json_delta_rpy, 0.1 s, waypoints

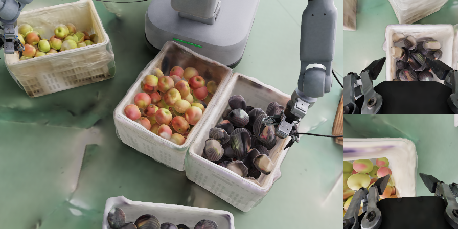R 473 -759 253, 20 -25 -95, 59 -74 32, 84. L 563 485 401, 34 -12 -93, -20 -98 6, 101. Camera 1193 262 1496, -48 -13 -86, -33 94 4

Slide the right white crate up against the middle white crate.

{"right": {"position": {"x": -8.4, "y": 60.6, "z": -16.0}, "rotation": {"roll": 5.7, "pitch": 3.3, "yaw": 2.9}, "grip": 0.82}, "left": {"position": {"x": -0.8, "y": 0.5, "z": -0.9}}}
